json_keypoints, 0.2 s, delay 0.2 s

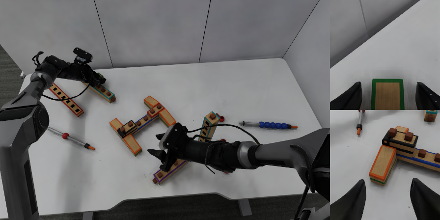R 259 30 103, 42 76 -49, 87 -49 -1, 46. L 603 266 46, 48 -43 -77, -66 -75 0, 56. Camera -3 8 704, 54 -2 -84, -5 -100 -1
{"right": {"points": [208.8, -61.8, 162.1, 230.6, 46.1, 103.9, 288.3, 13.7, 103.1]}, "left": {"points": [545.6, 317.2, 138.2, 578.1, 237.5, 46.4, 628.1, 294.1, 46.1]}}

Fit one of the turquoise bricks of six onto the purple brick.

{"right": {"points": [208.7, -61.7, 162.0, 230.3, 46.2, 103.7, 288.1, 13.9, 102.9]}, "left": {"points": [544.5, 318.0, 136.2, 591.6, 254.5, 44.4, 613.5, 279.2, 44.6]}}
